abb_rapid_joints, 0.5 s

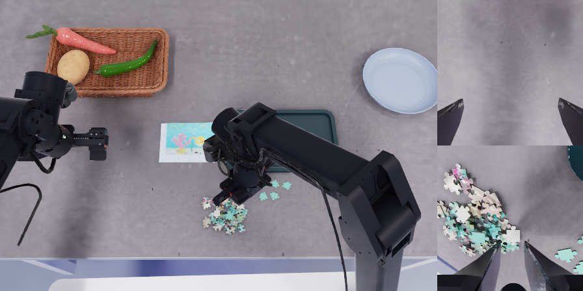R joints 38 114 82 -67 -12 -3, 238 -72 33, -27 7 -96, 61 -76 -23, 21. L joints -7 86 73 -62 -2 -7, 312 264 139, 24 0 -97, -1 -100 0, 87. Camera -4 -3 848, 41 -2 -91, -3 -100 1
T_ROB_R: MoveAbsJ [37.8,114.0,82.5,-67.4,-12.0,-3.0], vmax, fine, tool0;
T_ROB_R: g_MoveTo 21.5;
T_ROB_L: MoveAbsJ [-6.9,86.2,72.9,-62.3,-2.4,-7.4], vmax, fine, tool0;
T_ROB_L: g_MoveTo 87.1;

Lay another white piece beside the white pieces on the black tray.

T_ROB_R: MoveAbsJ [38.5,115.0,80.5,-64.8,-12.3,-2.9], vmax, fine, tool0;
T_ROB_R: g_MoveTo 21.2;
T_ROB_L: g_MoveTo 87.8;
